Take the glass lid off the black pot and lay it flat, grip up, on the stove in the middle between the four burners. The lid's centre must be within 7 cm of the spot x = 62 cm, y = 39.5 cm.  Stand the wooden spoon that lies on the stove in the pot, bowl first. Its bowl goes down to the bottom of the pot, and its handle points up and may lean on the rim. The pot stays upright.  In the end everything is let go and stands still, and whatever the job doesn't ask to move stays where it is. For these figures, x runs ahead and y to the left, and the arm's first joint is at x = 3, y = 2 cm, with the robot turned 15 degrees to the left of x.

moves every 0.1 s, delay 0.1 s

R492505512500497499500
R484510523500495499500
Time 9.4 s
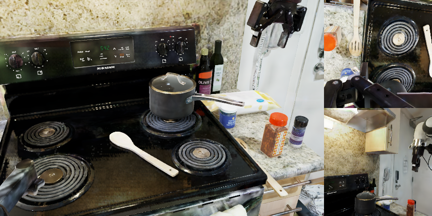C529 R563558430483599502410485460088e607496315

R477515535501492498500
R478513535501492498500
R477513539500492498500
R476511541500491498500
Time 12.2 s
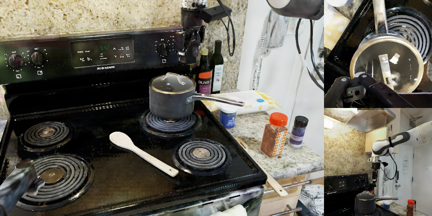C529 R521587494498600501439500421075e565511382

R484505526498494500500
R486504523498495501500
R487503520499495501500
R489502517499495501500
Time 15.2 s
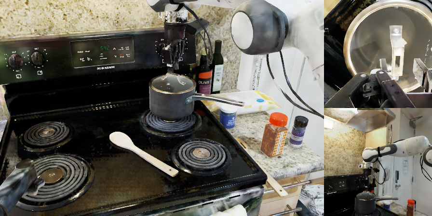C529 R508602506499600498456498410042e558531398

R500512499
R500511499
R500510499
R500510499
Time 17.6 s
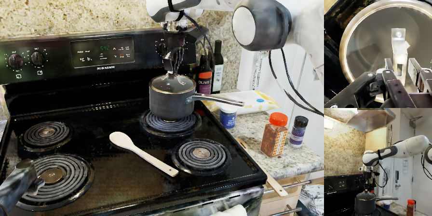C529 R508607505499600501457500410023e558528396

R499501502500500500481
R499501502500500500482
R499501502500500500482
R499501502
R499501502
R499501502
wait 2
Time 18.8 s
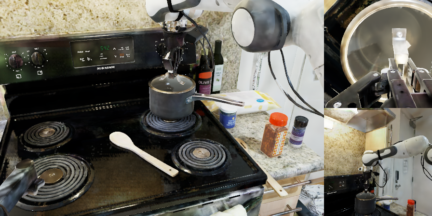C529 R508607506499600501457501410018e557529396

R501501499
R501501499
R501501499
R501501499
R501501499
R501501499
R501501499
R501501499
R501489499
R501477498
R492470489499501500490
R480464482500502500490
R471461475
R464467467501504500490
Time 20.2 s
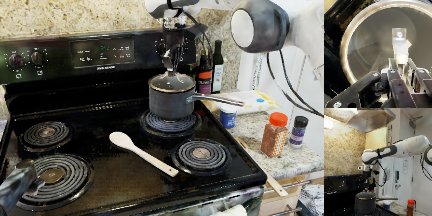C529 R507604504500600499457499410018e557529396

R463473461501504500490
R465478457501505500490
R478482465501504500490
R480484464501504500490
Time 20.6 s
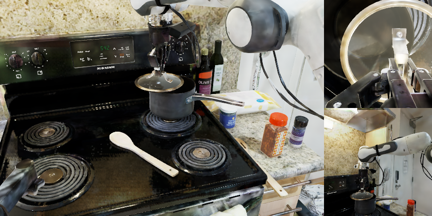C529 R495601495500600499455499411018e553528392

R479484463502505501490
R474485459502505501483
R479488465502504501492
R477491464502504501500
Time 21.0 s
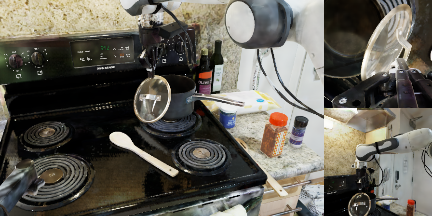C529 R488600487501600498453498412000e551524388

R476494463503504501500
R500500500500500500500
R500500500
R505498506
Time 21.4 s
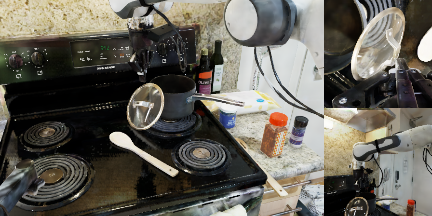C529 R482600481501600498452499412000e550523385

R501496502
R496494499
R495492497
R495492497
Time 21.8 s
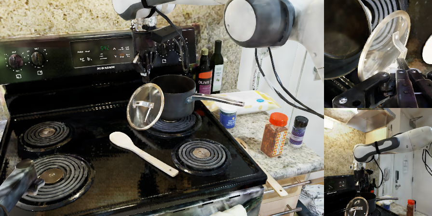C529 R484602483502600497451498413000e550523386

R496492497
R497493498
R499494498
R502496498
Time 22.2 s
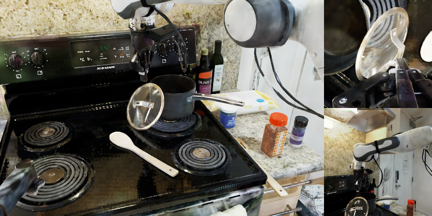C529 R483600482501600498452498412000e550523386

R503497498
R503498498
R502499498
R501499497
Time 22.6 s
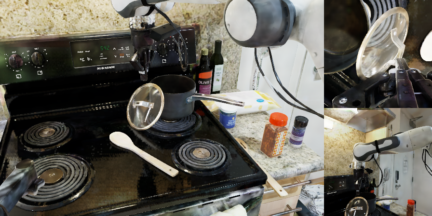C529 R483600483501600498452498412000e550523386

R501500497
R501501498
R501501498
R501501498
hold
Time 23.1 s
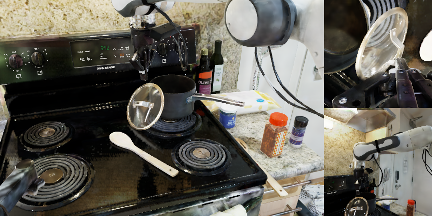C529 R483599482501600497452498412000e550523386

hold
hold
hold
hold
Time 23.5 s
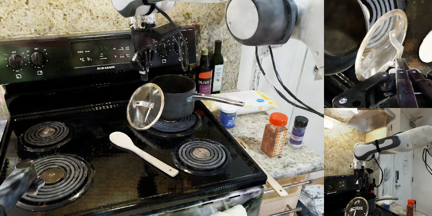C529 R483600482501600497452498412000e550523386

hold
R502504487502503502514
R505507473504505505513
R508509463505506506511
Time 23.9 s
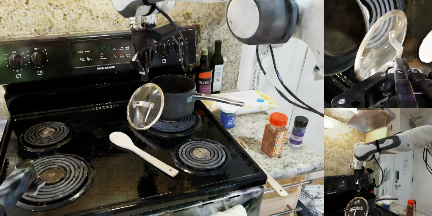C529 R483600481500600498452498412007e551521384

R511509453506507507514
R514509447506508508513
R515508448506509508510
R517510448506509508513
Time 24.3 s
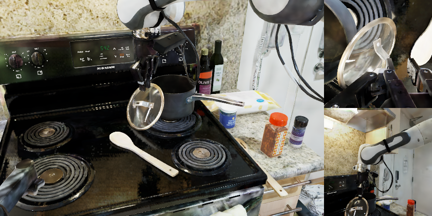C529 R484604470494600503449500414026e557510375

R517510449506509508512
R516510453506509508510
R515511454506509508512
R515511455506509509511
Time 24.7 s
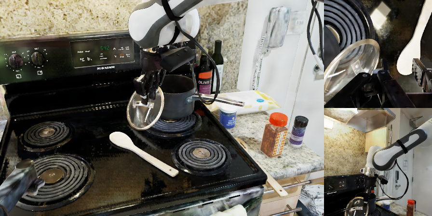C529 R488608456488599509444500417038e565501364

R513510459506509509511
R513510459506509509514
R512509461506510509510
R511508465506509508508
